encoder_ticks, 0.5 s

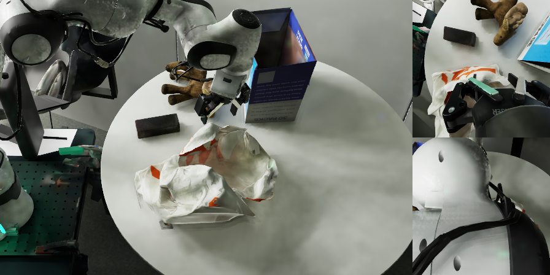R joints 18 21 1 -104 4 118 78, 561 212 118, -15 2 -99, 87 48 -12, 88. Camera 548 -777 1179, -1 65 -76, 100 3 1
2250,2287,2064,859,2096,3393,2933,88

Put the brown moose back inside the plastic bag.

2312,2197,2063,687,2159,3612,3231,87
